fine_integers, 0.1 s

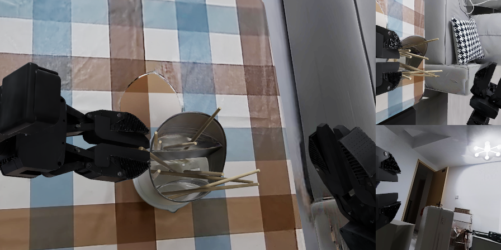R 386 -78 341, 80 53 28, 33 0 -94, 18. L 408 101 197, -3 -90 -43, -100 3 2, 5. Camera 297 206 709, 25 -31 -92, -8 -95 30
38647,-7819,34139,-12460,5347,-9991,1848,40761,10117,19749,15085,-15268,9345,515

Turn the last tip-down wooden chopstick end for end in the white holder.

38633,-7693,34026,-12475,5346,-9989,1920,40826,11602,22161,15121,-15246,9419,0
